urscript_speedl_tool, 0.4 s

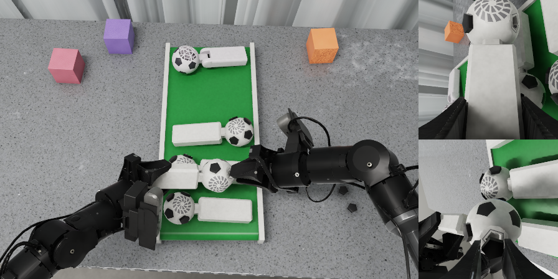R 50 678 251, -80 58 14, 56 81 -17, 18. L -89 688 247, 63 50 59, -11 82 -57, 44. Camera 850, -1 91 42, 100 1 0

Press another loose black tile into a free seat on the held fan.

speedl(in_tool([-0.002, 0.000, 0.007, -0.01, -0.01, 0.00]), a=5) # right
rq_move(221) # right
speedl(in_tool([0.000, 0.000, 0.000, 0.00, 0.00, 0.00]), a=5) # left
rq_move(255) # left
